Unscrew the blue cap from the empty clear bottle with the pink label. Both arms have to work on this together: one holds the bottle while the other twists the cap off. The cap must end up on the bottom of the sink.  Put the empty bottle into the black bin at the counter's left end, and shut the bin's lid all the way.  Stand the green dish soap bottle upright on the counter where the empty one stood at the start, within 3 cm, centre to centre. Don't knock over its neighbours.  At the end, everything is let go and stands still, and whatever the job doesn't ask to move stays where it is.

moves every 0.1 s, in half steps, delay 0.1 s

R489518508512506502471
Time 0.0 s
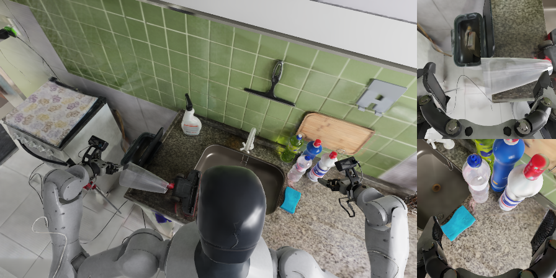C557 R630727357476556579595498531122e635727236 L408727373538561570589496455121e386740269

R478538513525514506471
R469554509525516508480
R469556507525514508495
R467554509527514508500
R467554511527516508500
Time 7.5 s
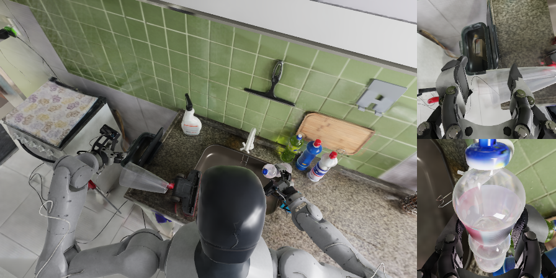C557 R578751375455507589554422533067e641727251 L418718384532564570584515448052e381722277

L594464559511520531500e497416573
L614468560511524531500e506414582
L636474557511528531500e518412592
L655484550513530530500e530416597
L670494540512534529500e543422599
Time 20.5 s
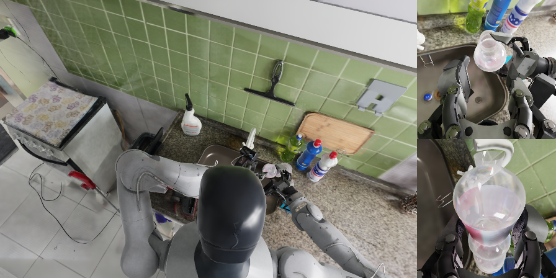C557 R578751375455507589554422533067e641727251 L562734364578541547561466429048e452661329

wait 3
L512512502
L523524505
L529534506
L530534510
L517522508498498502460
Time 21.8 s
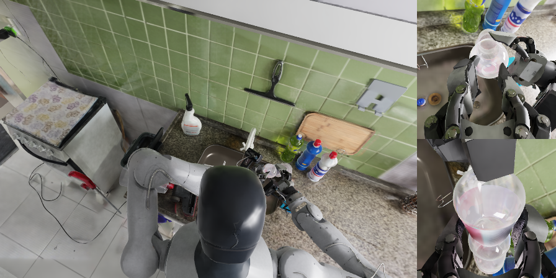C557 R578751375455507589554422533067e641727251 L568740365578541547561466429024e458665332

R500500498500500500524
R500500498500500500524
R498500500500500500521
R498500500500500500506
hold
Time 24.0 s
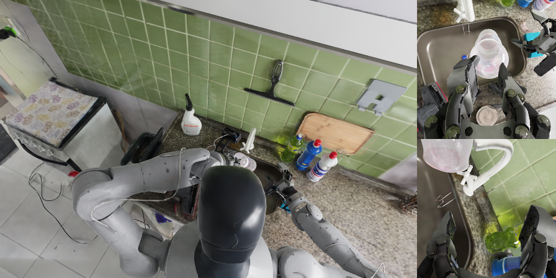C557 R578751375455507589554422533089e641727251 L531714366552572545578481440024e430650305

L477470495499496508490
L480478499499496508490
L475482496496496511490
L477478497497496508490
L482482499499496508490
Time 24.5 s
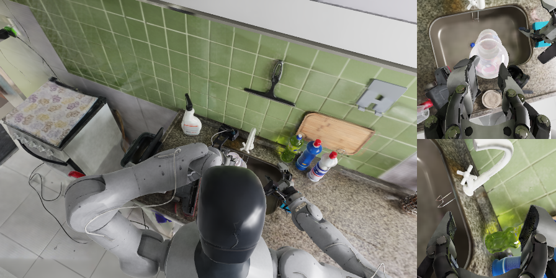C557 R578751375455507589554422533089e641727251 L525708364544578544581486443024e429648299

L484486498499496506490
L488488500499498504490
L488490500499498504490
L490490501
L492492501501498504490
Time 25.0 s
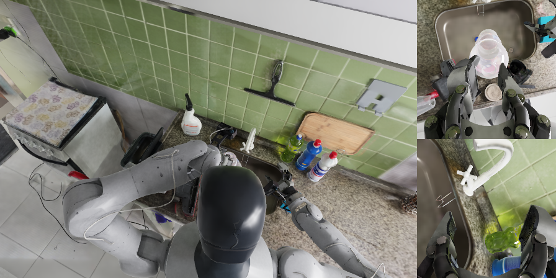C557 R578751375455507589554422533089e641727251 L523705363540581543582489444024e429647296

L490494501
L492492501499498504490
L494494501
L498496502
hold
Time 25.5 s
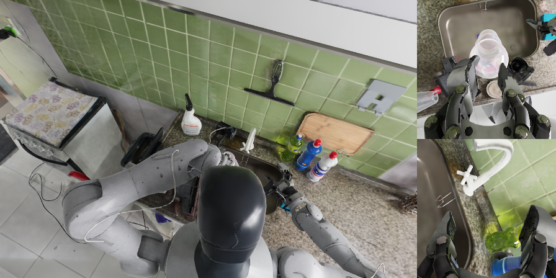C557 R578751375455507589554422533089e641727251 L521704362538582543583491445024e429647296

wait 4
L499492506502502498490e494502503
L497472519501506494490e482510515
L490444540502512488490e466520529
L473422563504514485490e453532539
L440412588506512485490e442544547
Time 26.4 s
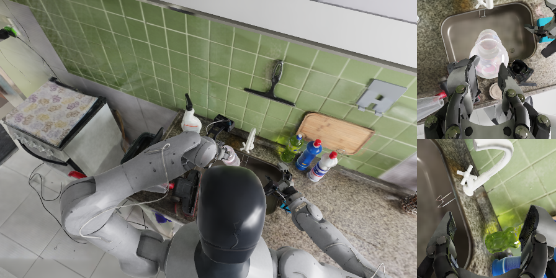C557 R578751375455507589554422533089e641727251 L518695370545579542578488439024e423651300

L397418610508508487490e432556548
L345438630507500491490e426566547
L296468639504492497490e427576541
L253506633501482504490e428580533
L222546614496474511490e432582522
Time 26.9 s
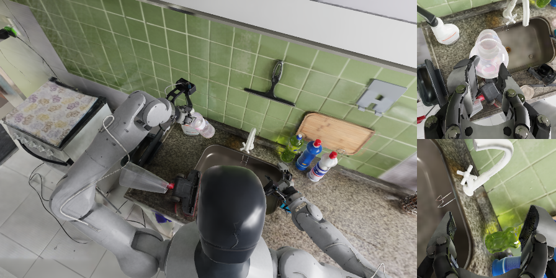C557 R578751375455507589554422533089e641727251 L475683401545576547579491439024e408666309

L211576581488470516490e439578513
L224594545482468517490e450572505
L261594511482470515490e459560498
L315580493484476513490e469546494
L391550488489486508490e483526496
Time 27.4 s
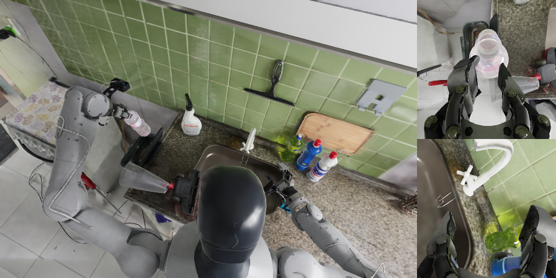C557 R578751375455507589554422533089e641727251 L411704411520587544592498461024e396681311

L461520496496496503490e494510499
L494502499
hold
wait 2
L500530502494502499490
L501558504488502500490
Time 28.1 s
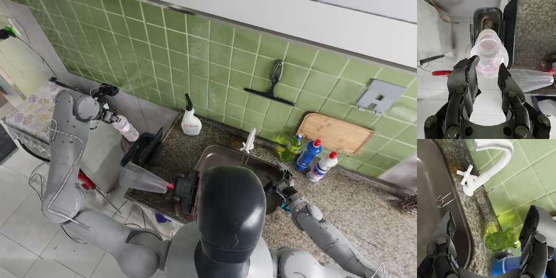C557 R578751375455507589554422533089e641727251 L406708410519589542593498463024e395684311

L503574506486504500490
L505574507486504500490
L503574506486504500490e515492518
L503574506484504500490e517490520
L496572503486502502490
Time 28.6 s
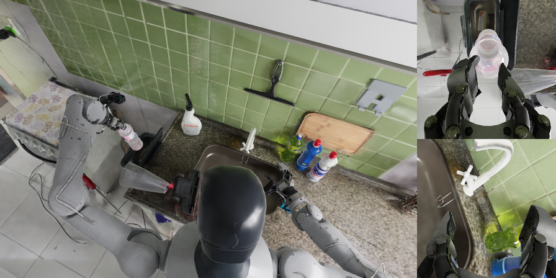C557 R578751375455507589554422533089e641727251 L407726412520593530591493460024e396686315

L501574504488502500490
R512492510495510509460 L502576502490502499490
R525482521489522520460 L502576502492502501490
R528474524487526524469 L502576500494502501490e505502509
R526470526489524524489 L502576498e505502507
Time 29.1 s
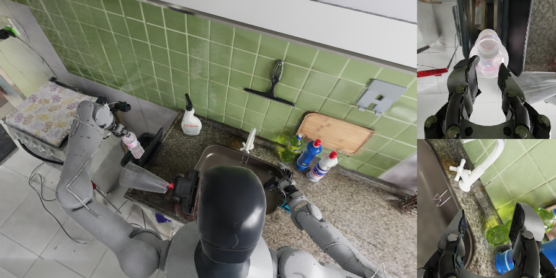C557 R583749379467509594567432530051e642727252 L408744413521595524591490459024e397688319

R526470526489524522500 L497574496
R526470526489524522500 L499574496
R524468527489524524500 L499578494
R524470527489526524500 L499576496
R524468527489524522500 L499576496
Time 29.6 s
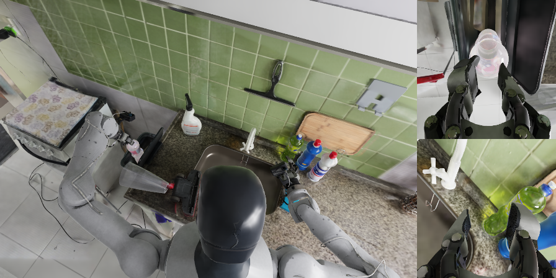C557 R592744385488516598586452518049e643725259 L408762413520595523591491459024e397691320

R522468527489524522500 L499576496
R528466528489526522500 L499576494
R526468528489524522500 L499576494
R529468530491524522500 L499576496
R529468530489526522500 L499576496
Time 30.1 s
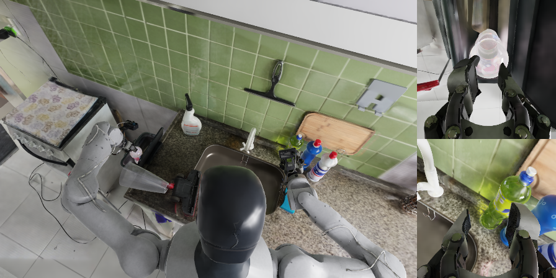C557 R599739391507527596596473501049e644720270 L407779413521595523591490459024e397697323

R527468530489526522500 L499576496
R527464530489524522500 L499576496
R526468526491522520500 L499570496
R524470525492520517500 L499560496
R517478520494516513500 L499548496
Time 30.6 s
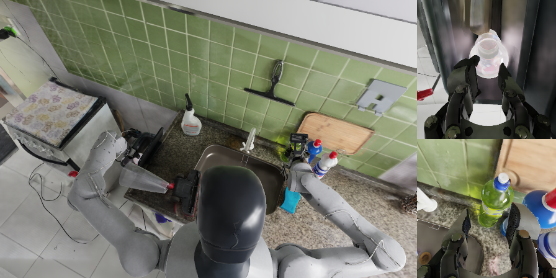C557 R606734397520541589598491482049e644712280 L407796413521595523591490459024e399702327

R510484513497508507500 L499528496
R507488509499506506500 L500522498
R510490511497508508500 L500522500
R510488511497510507500 L502524498
R507490509497508505500 L500520498
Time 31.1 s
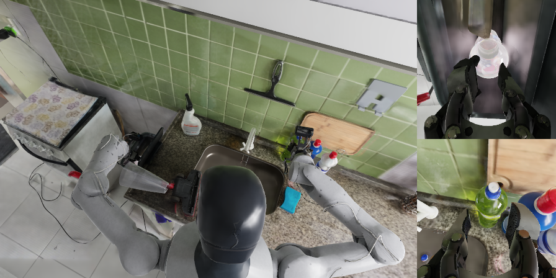C557 R609732399524546586597497475049e643709284 L407802413520595523591490459024e400705329

R505490507499506504500 L500516500e512500512
R505492505499506504500 L500514500e514498512
R505492505501508504500 L500512498
R507490505500508502500 L500510500
R507490505500508502500 L500510500
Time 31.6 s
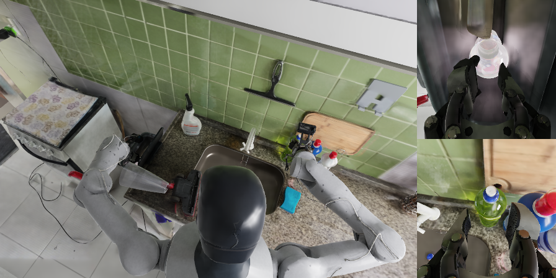C557 R610731400524549584596501472049e641704285 L407805413520595523591491459024e402705330

R507486505502508500500e477408495 L500510500
R507484503502506498500e481432497 L502506500
R508482503501502494500
R501492504
R500498502
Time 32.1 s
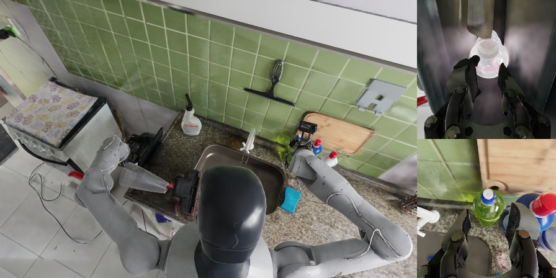C557 R610730401527549583595501469049e639694285 L407807413520595522591491459024e402706331

hold
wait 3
L500500498498500500518
L500500498498500500518
L498500500500500500515
hold
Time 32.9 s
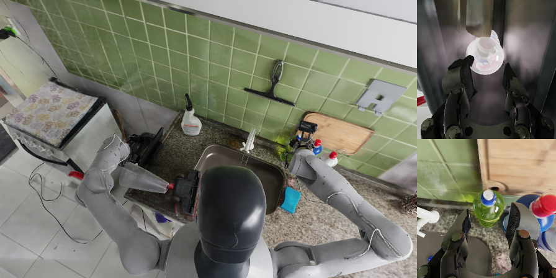C557 R610730401527549583595501469049e639694285 L408807413520595522591490459040e402706331

hold
hold
hold
L500458502502500502500
L503416504504500501500
L506390511508500501500
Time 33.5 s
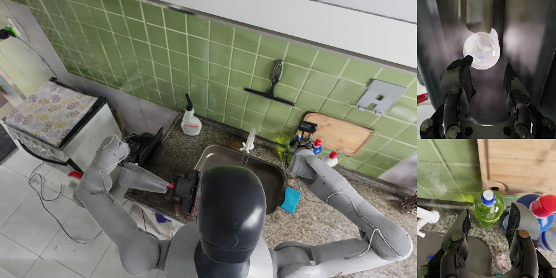C557 R610730401527549583595501469049e639694285 L407799412520595523591491459040e401703328

L505390509510500503500
L505392507508500503500
L507392507508500501500
L507392509508500501500
L507392509508500501500
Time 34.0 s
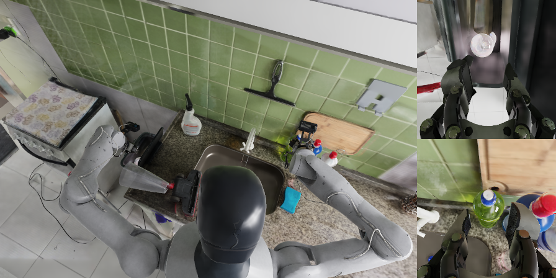C557 R610730401527549583595501469049e639694285 L408774413517594528591496458040e396692320

L508390511510500501500
L507390509510500501500
L507432507506498501500
L507472505
L504498499
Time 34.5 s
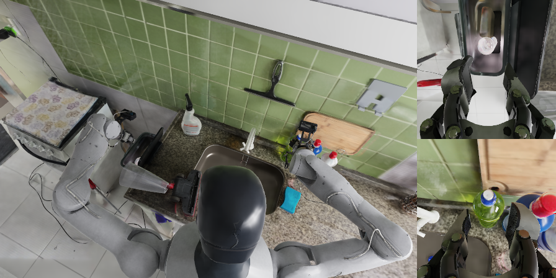C557 R610730401527549583595501469049e639693285 L409755415516593533591499459040e395687315

hold
hold
R507512519
R512524541
R510522529
R508522525
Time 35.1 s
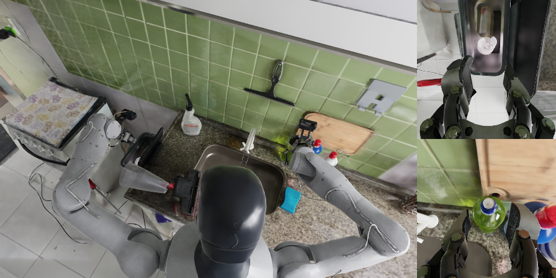C557 R612732406527549583595501469049e638693288 L409754415516593533591499459040e395687315

R508518529
R511522531
R505514519e490484514
R501508508500500500460e493484505
R502500500502500500460
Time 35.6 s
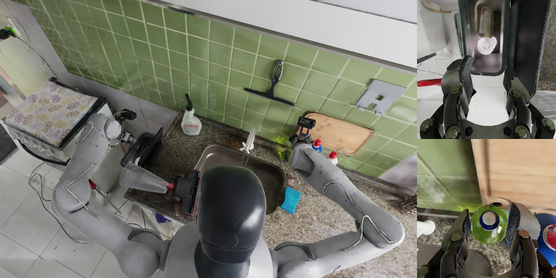C557 R613736411526549583595501469038e636692292 L409754415516593533591499459040e395687315

R502500500502502500463
R500500500500502500475
R500500500500500500475
R500500500500500500475
R497490496
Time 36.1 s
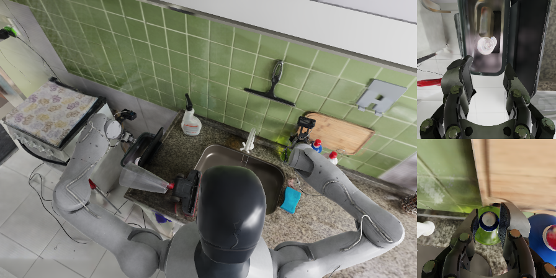C557 R614736411527549583595501469026e636691292 L409754415516593533591499459040e395687315

R495478493
R493468491
R493460495
R496472499e493478493
R498482502e493482497
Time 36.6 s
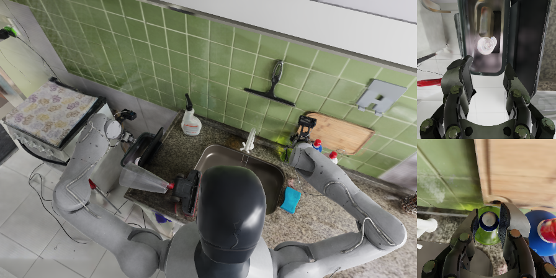C557 R613732409527550582595502468026e636690291 L409754415516593533591499459040e395687315

R498488502
R498488502
R498490502
R499490504
R498492502
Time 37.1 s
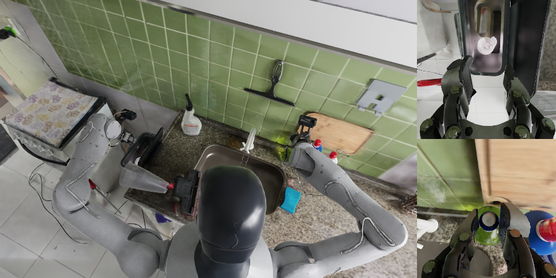C557 R612731409527549583595501469026e635688290 L409754415516593533591499459040e395687315

R500494502
R500496502
hold
hold
hold
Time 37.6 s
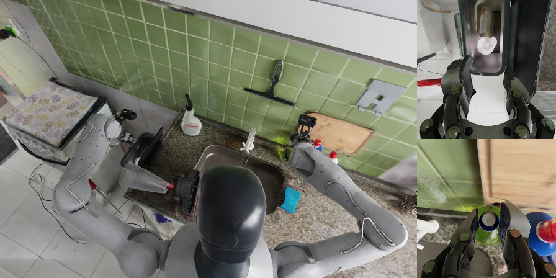C557 R612730410527549583595501469026e635688289 L409754415516593533591499459040e395687315

hold
R480502477500484500490 L527500494500500500530
R461504453500470500490 L555502488500500500530
R456506438498466502490 L571502486500504498520
R460504435500466502490 L571500488502504498505
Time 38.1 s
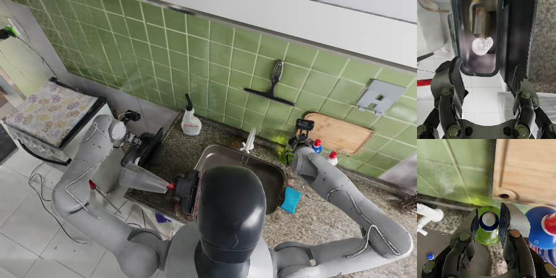C557 R606731403512549586599500486026e639696282 L418755413516593533591499459069e396686315

R486502433500470502490 L569502490
R508502432501476504490 L569508490
R537498446503488506490 L544532494
R543494459505494509490 L518556497
R542498468504500512490 L486564504
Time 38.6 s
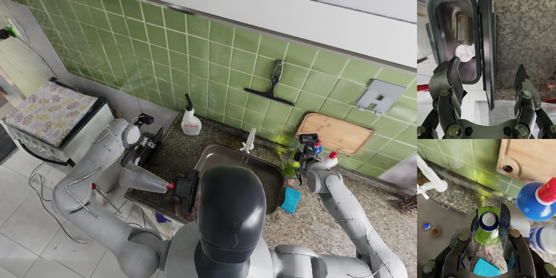C557 R610732388498550587600497504026e644725268 L430761411517592534591499458070e397686316

R544508469501502508490 L471560508
R524522482 L451536521
R511528492 L439520525498498498500
R497522496 L434516530
R493508497 L436524530
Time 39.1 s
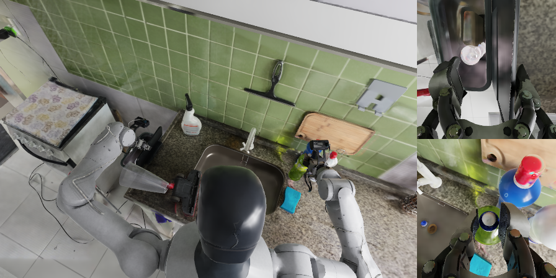C557 R617735384497549587600501503026e639744267 L419770416518593533591497458070e397690320

R494500499 L443534527498500498500
R496500499 L447542524
R496502499 L453550521499498496500
R496502499 L458552518
L473534510
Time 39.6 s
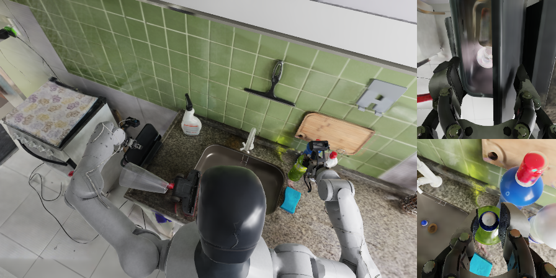C557 R616735384497549587600501503026e639745266 L406780421520593532591495458070e400696326

L481532507498500498500
L485532510
L483538509497500496500
L489524506
L487516506
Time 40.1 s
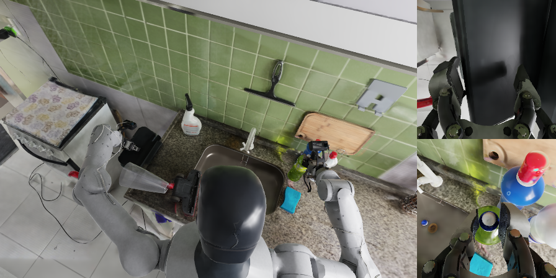C557 R616736384497549587600501503026e639745266 L402787423522593530591492459070e403702331

L485508508
L485508508
L487506506
L490506503
L490504503
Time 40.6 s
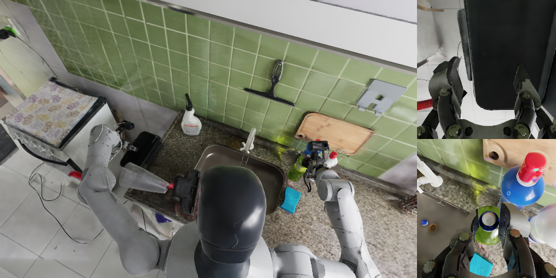C557 R616736384497549587600501503026e639745266 L398789424522593530591492459070e405705333

L492504503
L493504505
L493504505
L494502503
hold
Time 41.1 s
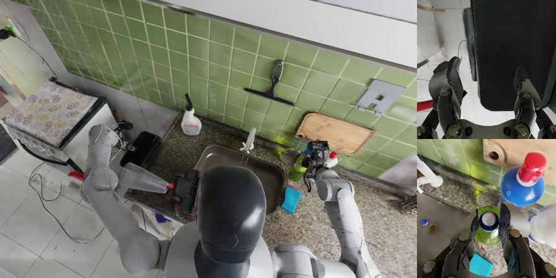C557 R616736384497549587600501503026e639745266 L396790425522593530591492459070e406707334

hold
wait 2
R500500500500500500525
R500500500500500500525
R500500500500500500521
R500502500500500500505
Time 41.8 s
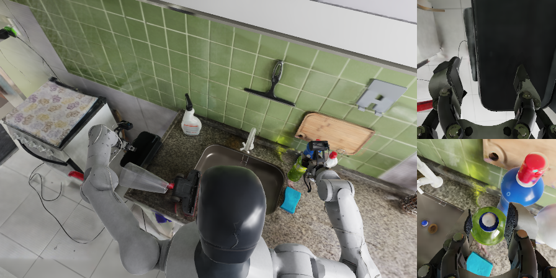C557 R616735384497549587600501503049e639745266 L396790425522593530591492458070e405706333

hold
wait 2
R500468484500492500500 L500462486502500502500
R500434470500484500500 L500422472503500506500
R507410465502482500500 L502396469505500507500
R509408464502482500500 L506396469507500507500
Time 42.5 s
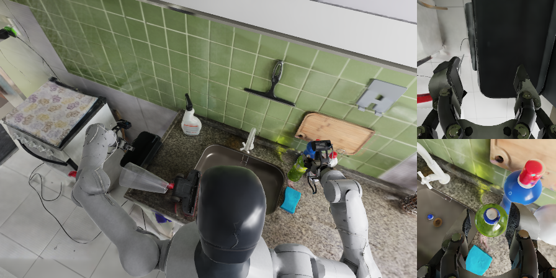C557 R615726379488550586599501513049e640743267 L396779420518593531591496459070e401700328

R507442481502492500500 L505436481505500503500
R507476495e505484495 L503476495
hold
hold
hold
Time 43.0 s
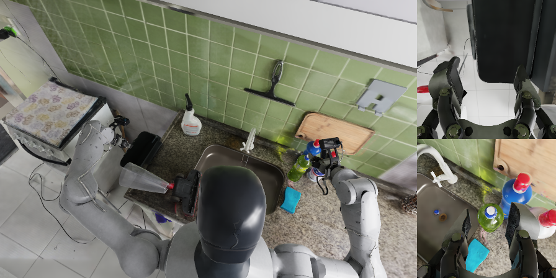C557 R616719376485549586599501517049e641740267 L397770418517593534591498459070e397694321

hold
hold
hold
hold
hold
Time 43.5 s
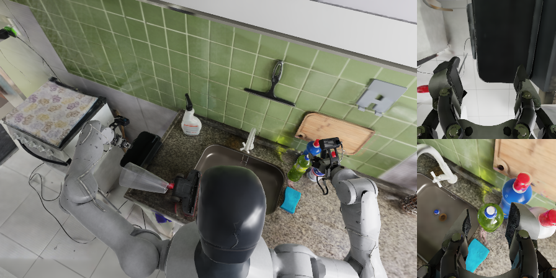C557 R616719377485549586599501517049e641740267 L397771418517593533591498459070e397694321

hold
hold
hold
hold
hold
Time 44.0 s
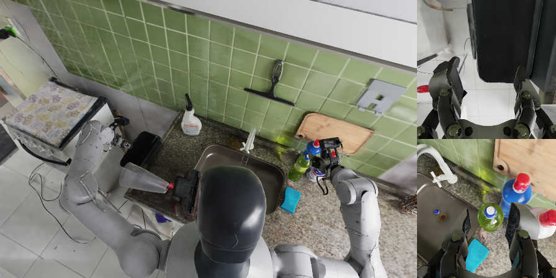C557 R616719377485549586599501517049e641740267 L397771418517593533591498459070e397694321

hold
hold
hold
hold
hold
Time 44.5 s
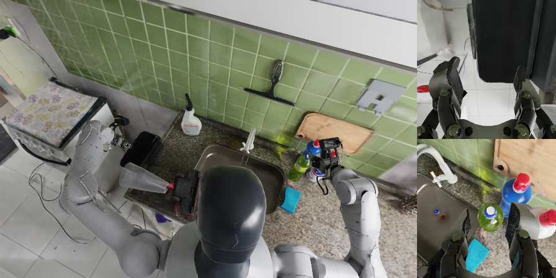C557 R616719377485549586599501517049e641740267 L397771418517593533591498459070e397694321

done
